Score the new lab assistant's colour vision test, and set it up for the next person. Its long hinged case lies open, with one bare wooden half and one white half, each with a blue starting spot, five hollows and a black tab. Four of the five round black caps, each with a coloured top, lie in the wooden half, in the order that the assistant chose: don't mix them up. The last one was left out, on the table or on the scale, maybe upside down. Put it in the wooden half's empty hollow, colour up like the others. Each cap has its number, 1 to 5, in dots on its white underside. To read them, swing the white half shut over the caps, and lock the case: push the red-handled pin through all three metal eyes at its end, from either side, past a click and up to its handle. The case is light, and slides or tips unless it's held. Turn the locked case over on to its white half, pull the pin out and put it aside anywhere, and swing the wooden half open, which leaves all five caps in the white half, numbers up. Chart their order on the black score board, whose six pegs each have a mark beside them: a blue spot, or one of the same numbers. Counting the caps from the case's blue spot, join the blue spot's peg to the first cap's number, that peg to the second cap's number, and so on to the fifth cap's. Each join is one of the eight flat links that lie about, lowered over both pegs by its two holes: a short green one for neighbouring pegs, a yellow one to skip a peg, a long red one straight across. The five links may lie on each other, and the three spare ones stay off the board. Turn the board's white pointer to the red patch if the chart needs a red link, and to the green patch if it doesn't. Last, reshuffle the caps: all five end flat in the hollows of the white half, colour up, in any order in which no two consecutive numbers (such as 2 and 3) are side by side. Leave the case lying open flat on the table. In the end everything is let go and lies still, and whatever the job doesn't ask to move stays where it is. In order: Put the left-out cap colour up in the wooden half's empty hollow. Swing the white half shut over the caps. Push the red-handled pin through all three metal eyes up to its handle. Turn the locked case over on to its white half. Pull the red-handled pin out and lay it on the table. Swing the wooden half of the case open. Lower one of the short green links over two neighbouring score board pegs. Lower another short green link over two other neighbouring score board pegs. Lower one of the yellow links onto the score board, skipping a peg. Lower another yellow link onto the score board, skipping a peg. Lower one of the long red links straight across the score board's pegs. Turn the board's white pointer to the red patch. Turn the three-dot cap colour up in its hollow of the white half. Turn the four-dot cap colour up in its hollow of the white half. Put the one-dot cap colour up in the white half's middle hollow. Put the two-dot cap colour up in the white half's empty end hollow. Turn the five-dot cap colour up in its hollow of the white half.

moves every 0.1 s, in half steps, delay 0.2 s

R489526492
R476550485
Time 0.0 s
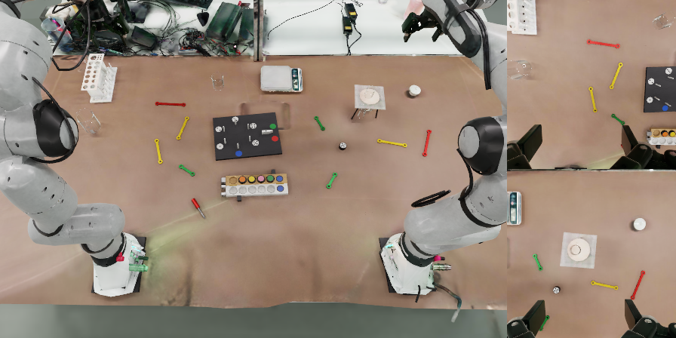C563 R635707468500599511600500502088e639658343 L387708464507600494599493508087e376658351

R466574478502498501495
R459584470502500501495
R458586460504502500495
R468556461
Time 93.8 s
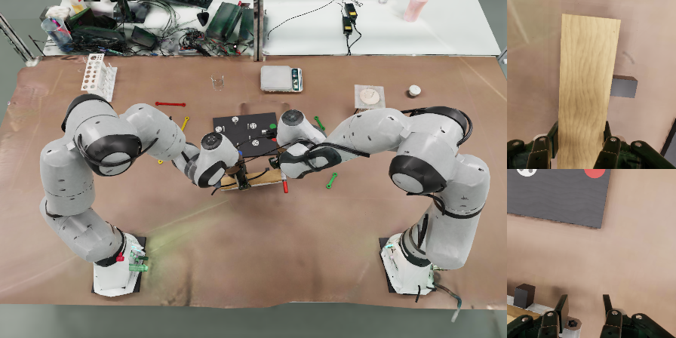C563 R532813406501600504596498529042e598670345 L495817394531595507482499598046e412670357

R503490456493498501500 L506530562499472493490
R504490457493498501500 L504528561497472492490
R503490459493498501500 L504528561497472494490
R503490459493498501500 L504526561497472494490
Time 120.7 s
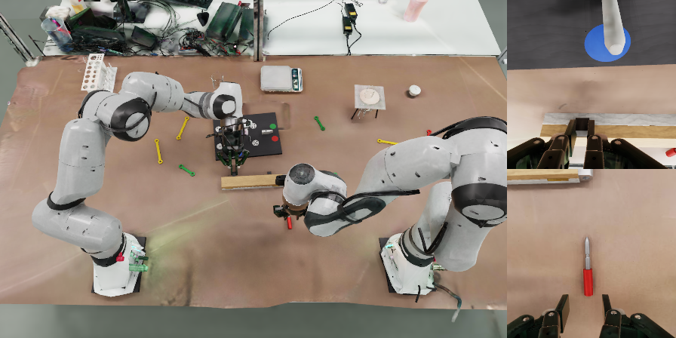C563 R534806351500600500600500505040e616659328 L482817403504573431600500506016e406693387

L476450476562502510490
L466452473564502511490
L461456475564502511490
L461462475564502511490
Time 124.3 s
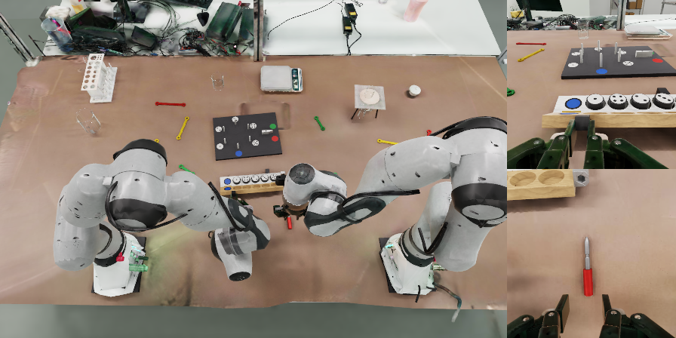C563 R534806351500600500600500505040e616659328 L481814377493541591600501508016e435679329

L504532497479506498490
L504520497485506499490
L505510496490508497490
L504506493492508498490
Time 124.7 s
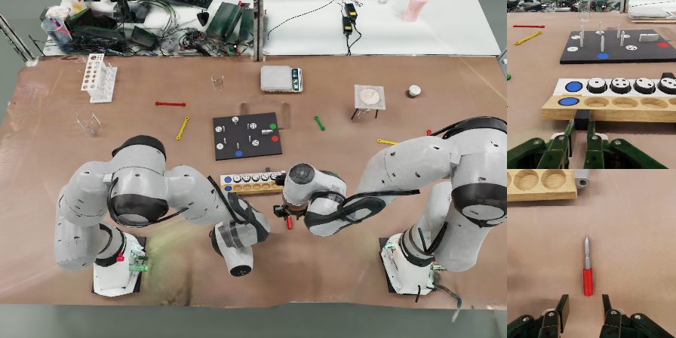C563 R534806351500600500600500505040e616659328 L481819377492549587600500509016e435679332

L505506491492508498490
L505506491492508498490
L504504493495508497490
L504502493496508498490
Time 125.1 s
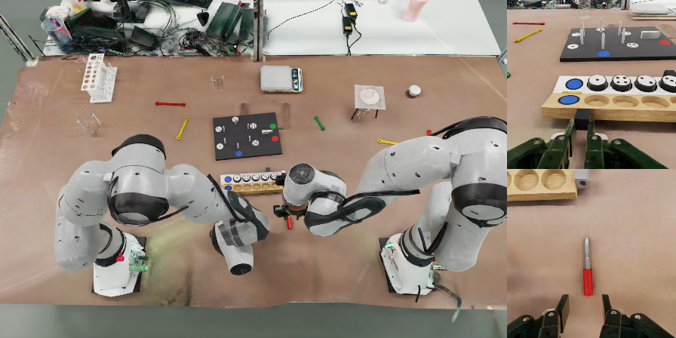C563 R534806351500600500600500505040e616659328 L481819377492550586600500509016e435679333

L503498495498506499490
L501496494
L500496496
L501496498
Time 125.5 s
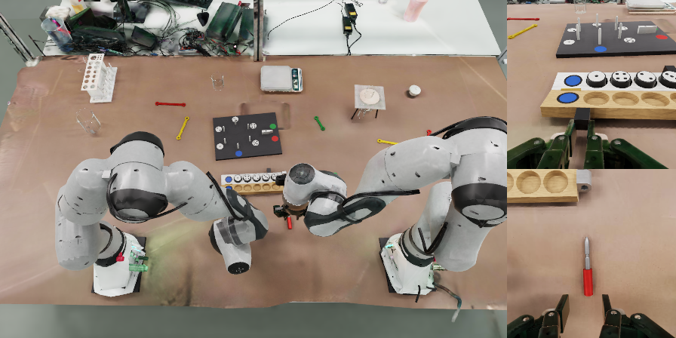C563 R534806351500600500600500505040e616659328 L482820377495553585600500506016e434679334

L499494502
L498494504
L498494504
L498496504
L498496504
L498494504503500499524
L498494504503500499524
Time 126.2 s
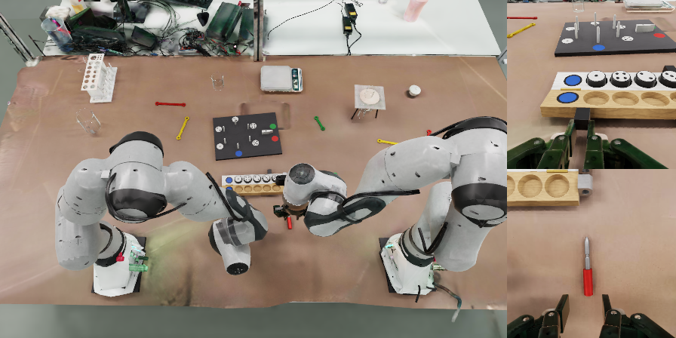C563 R534806351500600500600500505040e616659328 L482820376495553585600500505016e434678334

R519500519498508499500 L497480501503500499524
R539500538498514499500 L499468497503500499515
R558500557500522500500 L498452495
R573498567500524500500 L497438494
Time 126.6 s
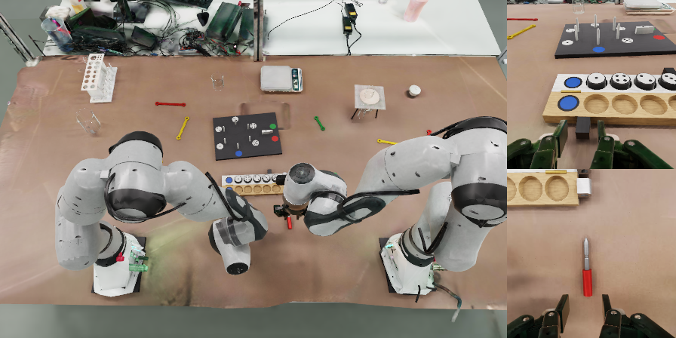C563 R535806352501600500600499504040e617659328 L482819376496553585600500505038e433677334

R580496567499526502500 L493430492
R561494548501518503500 L490446493
R560494545503518504500 L472460501490490502500
R561496548503518504500 L458472512483482498500
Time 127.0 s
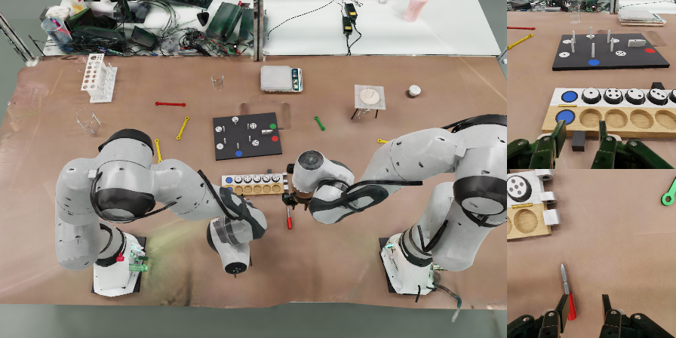C563 R544806362502600499600498491040e620658330 L484811376499551586600497503040e428673332

R569498558503522504500 L449480521477478497500
R554498548503518504500 L456488520479480498500
R555498554505518503500 L455494522475480496500
R557498555505518503500 L452502518474478493500
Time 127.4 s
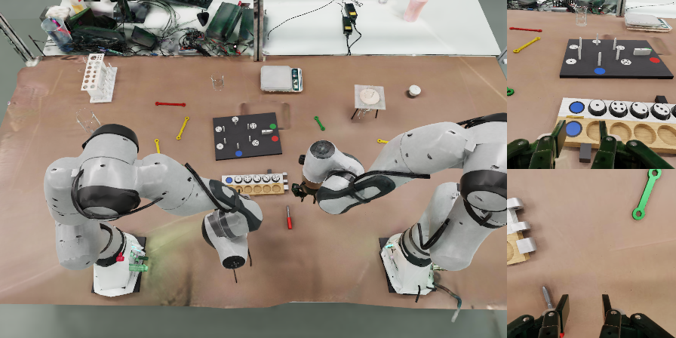C563 R553806369502600498598498481040e624657331 L480805378496554584600495508040e421668332

R566498564505520503500 L448508518471476491500
R554498553505516503500 L459508514476480494500
R555498554507516504495 L459506514476480494500
R559498556507518504495 L458506516474480493500
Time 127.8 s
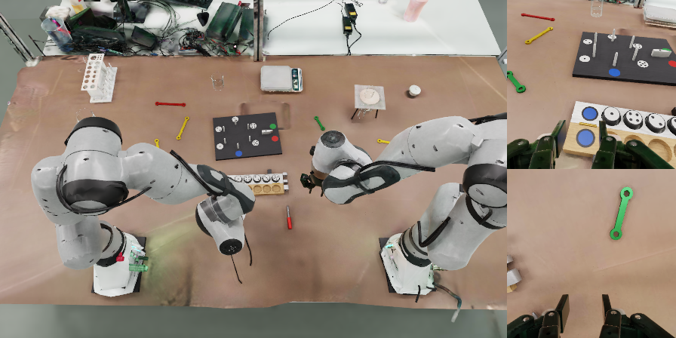C563 R561806377502600497595497470040e628657332 L475804382492562578598491517040e414664334

R568498565508520502495 L455506517471478491500
R555498551506516501500 L463504515476482494500
R554506553506516501500 L462500516475480492500
R555514554505518503500 L462500516473480491500
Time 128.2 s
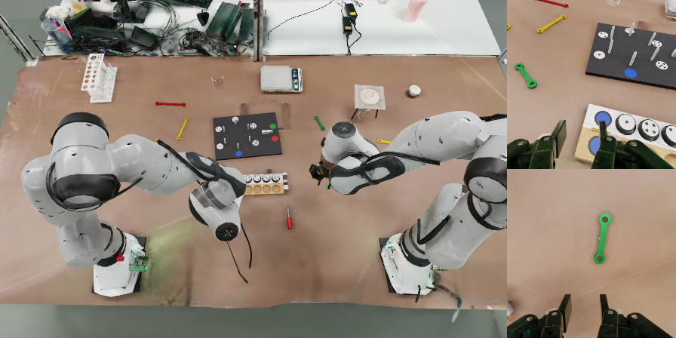C563 R569806385501600497592497461035e630657333 L469805386489569571596489525040e409661335

R562520562506520501500 L459502519472478490500
R555546554506516501500 L447502529467472485500
R541570542506510501500 L439500536464468483500
R523566525504504500500 L434498540461466480500
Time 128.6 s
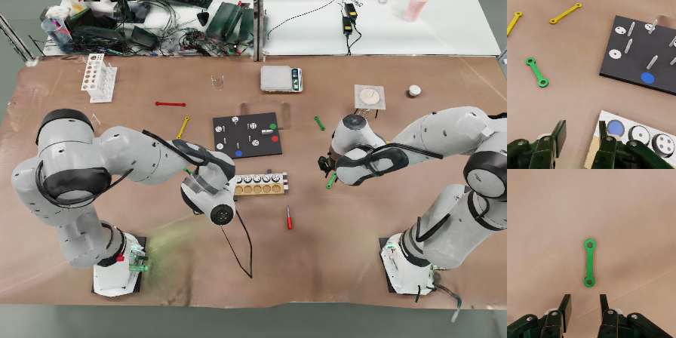C563 R577806393500600497587498451035e632657334 L463805389486577562593488535040e403659336

R513556518 L433496542459466479500
R508538515505498496500 L435494543460466477500
R501522516 L437494544462466478500
R496514516 L438494545463466476495
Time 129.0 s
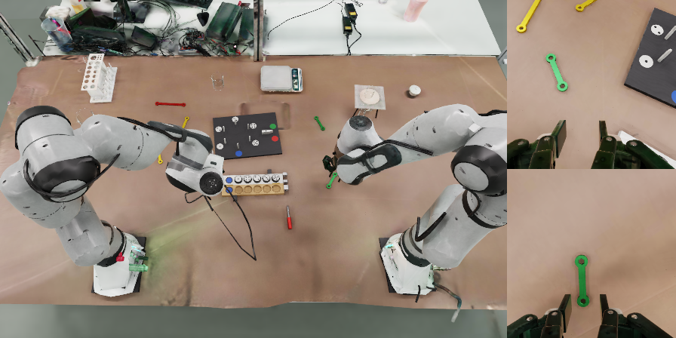C563 R581812395500600497585499448035e628658337 L453806395485588545585489552040e395657337

R494512515 L441494544465466477495
R495514513 L442494546466468475495
R497512510 L441494548466468475500
R497510505 L445502548469470477500
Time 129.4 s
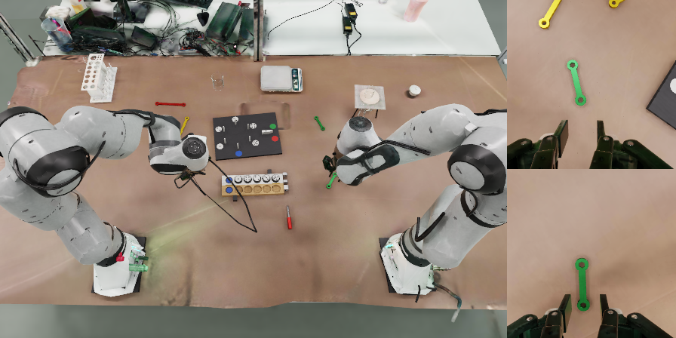C563 R582813396499600499586500448035e626658338 L442806401488596524574492567035e389656338

R497506505 L454508546473472479500
L464514540478476482500
L482512531486482488500
R500496500 L492522525490488493500
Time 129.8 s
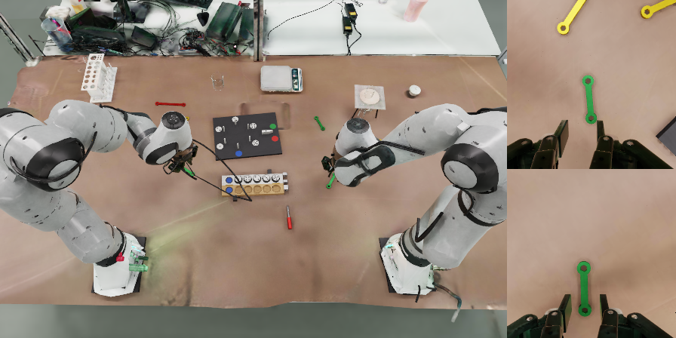C563 R581815397501600500586499449035e624659339 L433806406496600507563498578035e385656339

R501496498 L501530521493492496500
R502496496 L503536520495494497500
R500496496 L504538522496494498500
R500496496 L506536528497494496500
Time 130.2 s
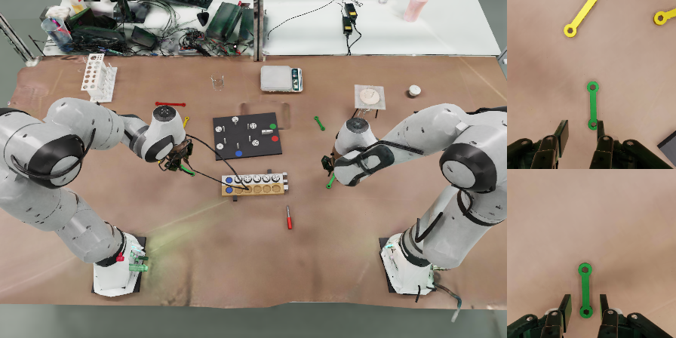C563 R581815397501600500586499449035e623659339 L430807406499600502559499581035e385656340

R500496496 L506534528497496496500
R500496496 L505532530
R500496496 L505528530
R500496496 L507522531
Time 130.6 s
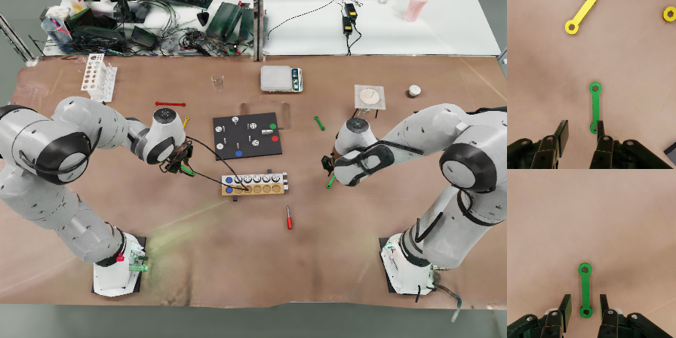C563 R581815397501600500586499449035e623659339 L430811406499600501558500581035e388657343

R500496496 L507518531
R502496496 L508514531
R502496496 L508512531
R502496496 L508512531
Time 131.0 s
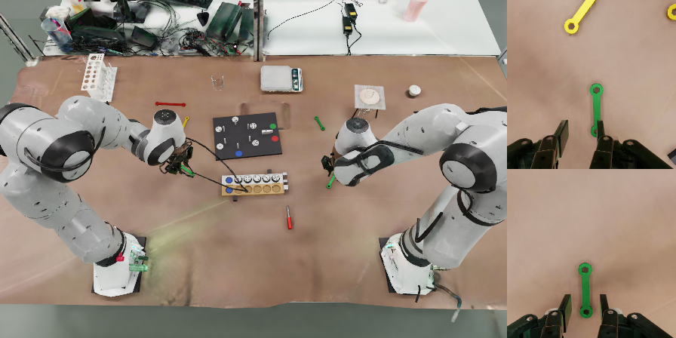C563 R581815397501600500586499449035e623659339 L430812406499600501559500581035e389657344

R502496496 L508512531
R502496496 L507512526
R502496496 L504512518
R503498495 L504508509
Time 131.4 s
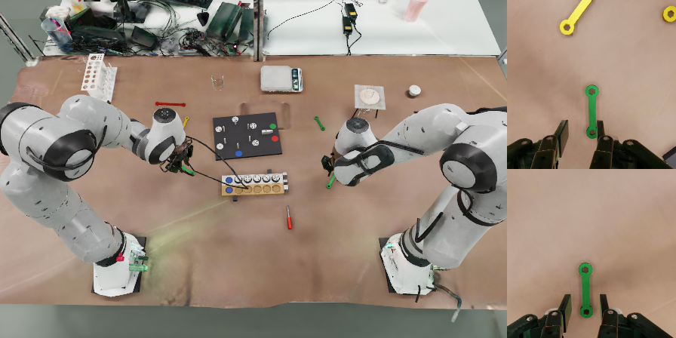C563 R581815397501600500586499449035e623659339 L430813408500600501558499582035e390658345

R503500495 L504502502
R505500496 L502498496
L503494495
L501494494
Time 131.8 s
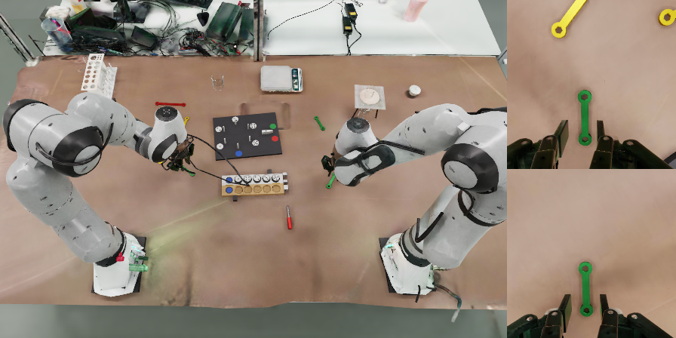C563 R581815397500600500586500449035e624659339 L430815410500600500557500582035e392659348

L500494496
L500494496
L497494496
L497494496
L497494496
L497494496
L497494496
L497496494
L497498494
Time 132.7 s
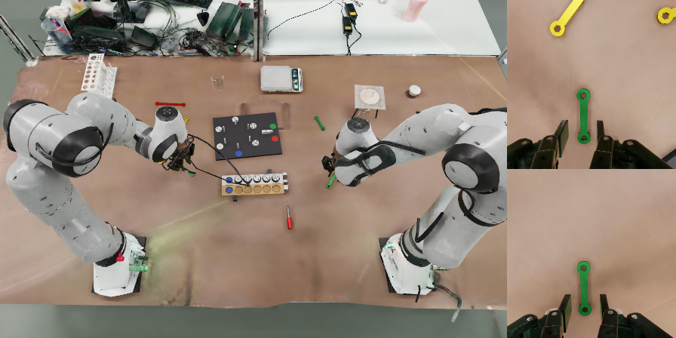C563 R581815397500600500586500449035e624659339 L431814410500600500557500582035e392659348

L498498495
hold
hold
hold
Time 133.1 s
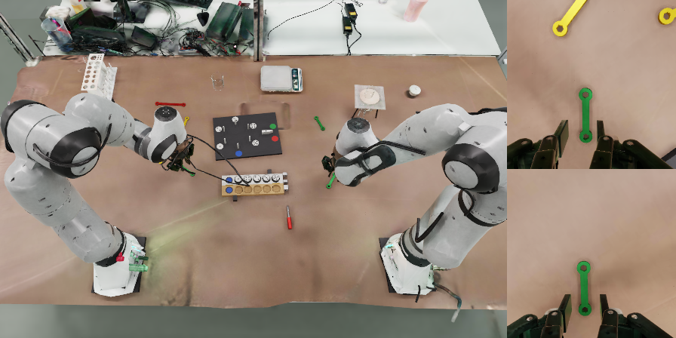C563 R581815397500600500586500449035e624659339 L431814410500600500557499582035e391658347

hold
R498512504
R496524503
R495534504
R495546504
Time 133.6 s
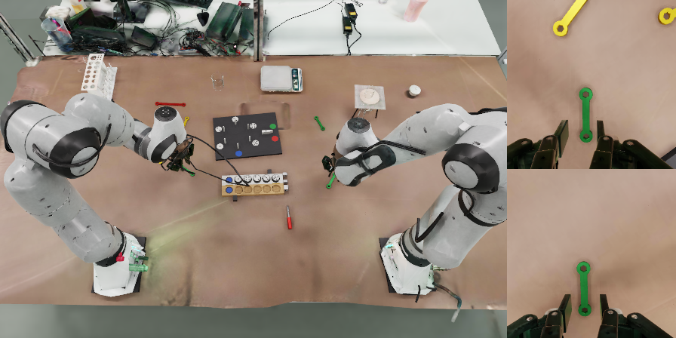C563 R581815397500600499586500449035e624659339 L431814410500600501557499582035e391658347

R496556507
R497562510505500496500
R498554512505500496500
R497544514505500496500
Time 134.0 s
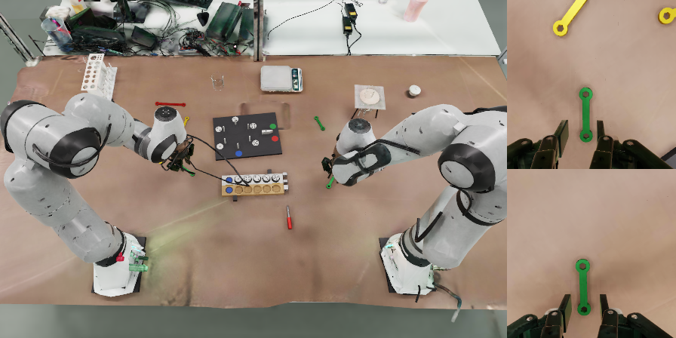C563 R581817395498600498586500449035e622659340 L431814410500600500557499582035e391658347

R494534515
R493526517
R491522518
R491522518
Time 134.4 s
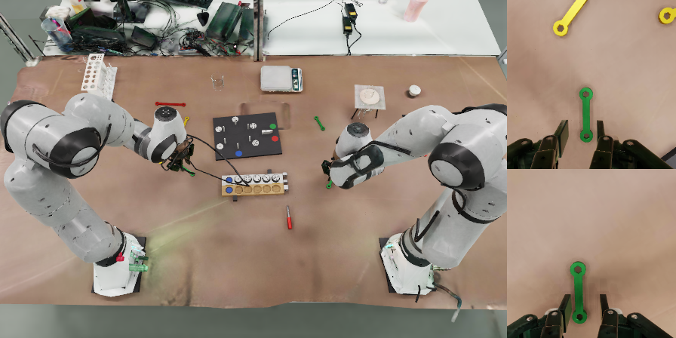C563 R582821395499600498586499449035e618661342 L431814410500600500557499582035e391658347

R493524514
R497522510
R502518505
R503510504
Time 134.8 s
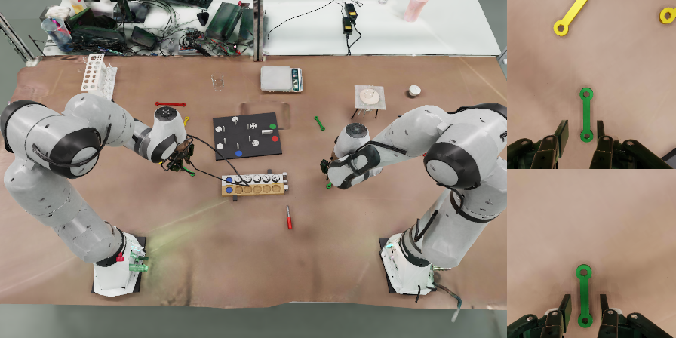C563 R581822397499600500586500449035e616662343 L431814410500600500557500582035e391658347

hold
hold
R504500497500500500465
R502500496500500500465
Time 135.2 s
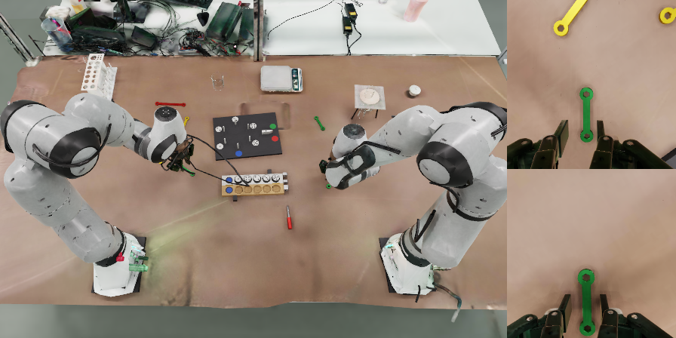C563 R580824397500600500586500449035e614663344 L431814410500600500557500582035e391658347

R502500496500500500465
R505502494498500499480
R500500500500500500491
R500500500500500500491
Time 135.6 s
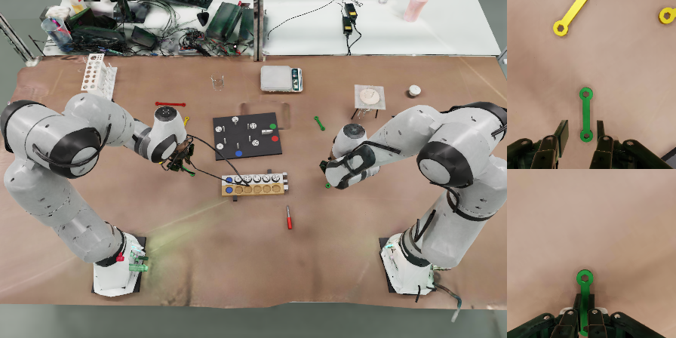C563 R580824398500600501586500449009e614663344 L431814410500600500557500582035e391658347

R500500500500500500491
hold
R502500496
R504502493
R504488493
R504472493
R503432495
R501390494
R470380498496514503491
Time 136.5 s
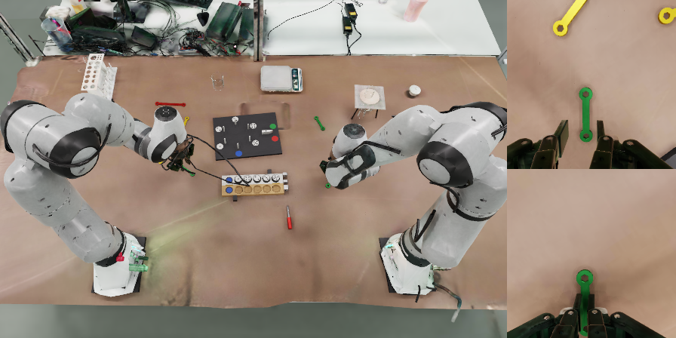C563 R581824398501600501587500450009e615662344 L431814410500600500557500582035e391658347

R439384500496524507491
R427404502498528508491
R420438510498532504491
R417462516499536502491
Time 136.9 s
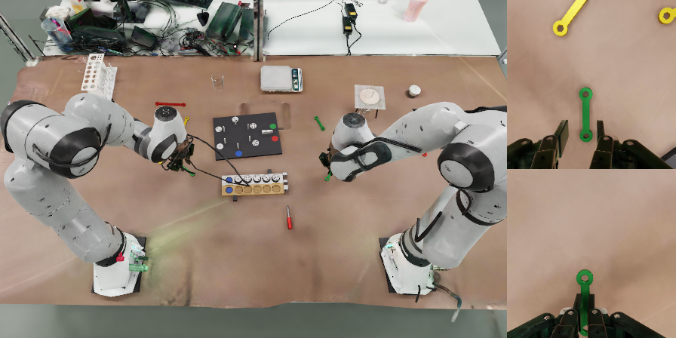C563 R576812401499600500584501445009e623659340 L431814410500600500557500582035e391658347

R411476519497538501491
R407488523496540503491
R404494529497542501491
R403498531496542500491
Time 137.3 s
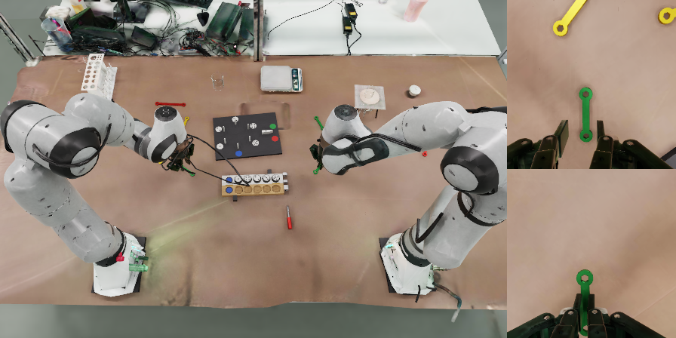C563 R565805405496600501574504433009e622659339 L431814410500600500557500582035e391658347

R403496531496542500491
R400494531496542500491
R402490532497542501491
R402488532496542503491
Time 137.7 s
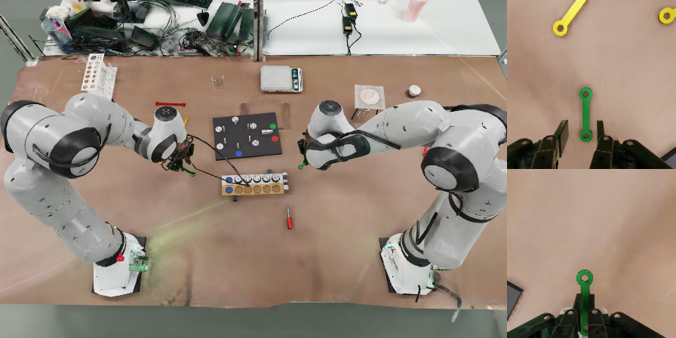C563 R551806409494600502560505420009e613662342 L431814410500600500557500582035e391658347

R401488534496542503491
R402486532496540503491
R401486534496542503491
R400484536496542503491
